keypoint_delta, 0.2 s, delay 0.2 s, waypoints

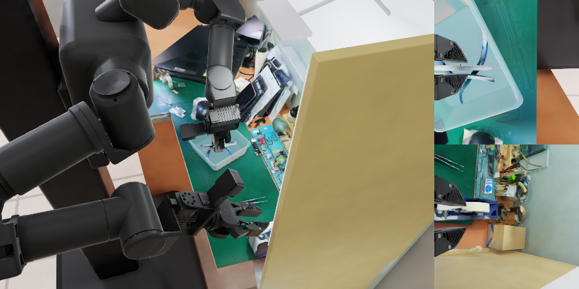R 102 779 433, 74 60 29, 36 0 -93, 33. L -8 953 827, -9 93 35, -22 -37 90, 18. Camera 988, 0 75 66, 100 1 0

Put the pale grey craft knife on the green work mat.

R499500500502500496499500504 L501507498501502494499498502
